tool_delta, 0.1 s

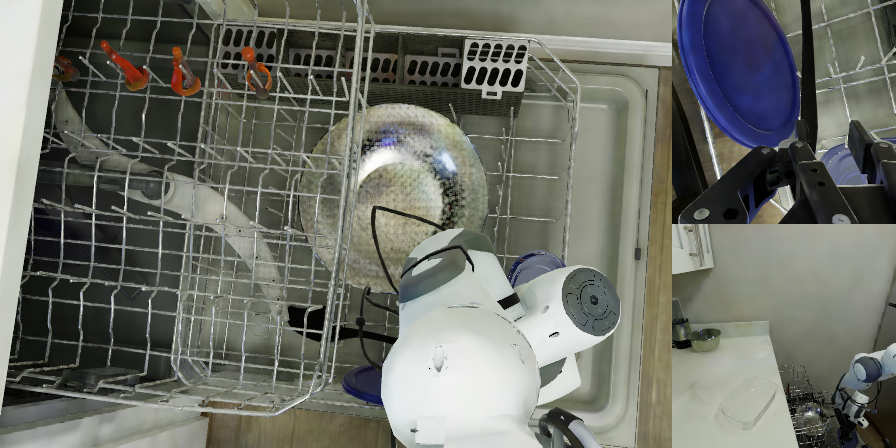R 15 1223 -10, -34 93 -14, 32 26 91, 35. Camera 697, -13 98 13, 99 13 0

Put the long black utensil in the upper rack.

R497499511503498503501
